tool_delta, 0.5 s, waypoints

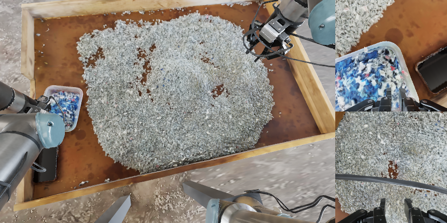R 341 480 372, 0 100 0, -65 0 76, 34. L -389 659 171, 0 100 1, -41 0 -91, 16. Camera 730, 8 95 31, 100 -9 0

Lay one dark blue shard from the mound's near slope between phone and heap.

R500500500500500500499 L553439470500500487501
